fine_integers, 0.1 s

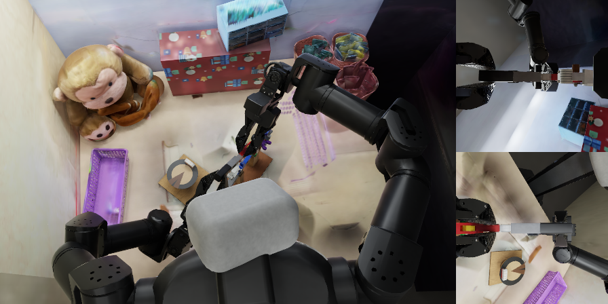R 390 -51 239, -50 43 -75, 66 75 0, 12. L 306 23 299, 59 -52 61, 66 75 1, 20. Camera 6 15 1266, 35 -2 -93, -10 -99 -2
39048,-5092,23860,-8603,-22912,-3210,1195,30606,2287,29950,3346,8646,-6658,1984

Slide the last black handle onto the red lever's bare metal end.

39044,-5102,23871,-8607,-22913,-3211,0,31102,1974,29635,3389,8607,-6559,0
